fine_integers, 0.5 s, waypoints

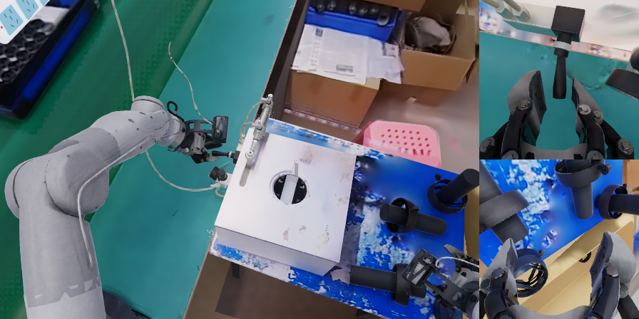R 399 -319 163, 61 15 -78, 78 -31 55, 86. L 565 267 99, 28 -58 -77, -95 -26 -16, 30. Camera 116 56 911, 48 15 -87, 30 -95 0
39894,-31900,16289,21711,16613,8791,8618,56453,26684,9914,21029,-17104,8944,3024

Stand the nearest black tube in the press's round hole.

36216,-33232,9954,18531,19700,5269,8476,56361,26790,9829,21050,-17109,8937,3021
